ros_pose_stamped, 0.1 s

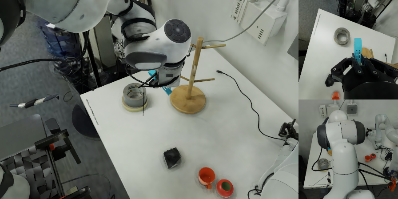R 625 114 193, 12 34 -93, 95 24 21, 23. Camera 288 -407 865, 29 55 -78, 88 -47 0
pose: {position: {x: 0.6245, y: 0.1145, z: 0.1931}, orientation: {x: -0.592, y: -0.785, z: -0.175, w: 0.057}}
gripper: {position: 0.0227}

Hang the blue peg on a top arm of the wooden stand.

pose: {position: {x: 0.6373, y: 0.1264, z: 0.2196}, orientation: {x: -0.669, y: -0.702, z: -0.209, w: 0.125}}
gripper: {position: 0.0000}
